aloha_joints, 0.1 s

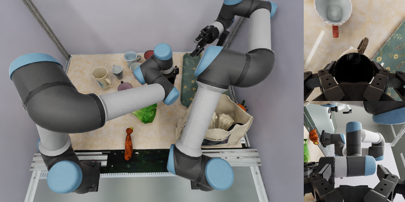R joints -200 -41 44 -2 -65 90, 538 -251 349, -70 71 1, 1 0 100, 85. L joints -233 -64 98 -136 -91 -84, 502 -148 129, 11 -18 -98, 50 -84 21, 65. Camera -7 -45 909, 44 0 -90, -2 -100 -1
[-4.068, -1.113, 1.704, -2.377, -1.594, -1.464, 0.77, -3.497, -0.724, 0.771, -0.042, -1.137, 1.576, 1.00]

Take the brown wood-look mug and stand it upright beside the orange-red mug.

[-4.075, -1.063, 1.625, -2.235, -1.582, -1.469, 0.30, -3.502, -0.735, 0.781, -0.045, -1.142, 1.576, 1.00]
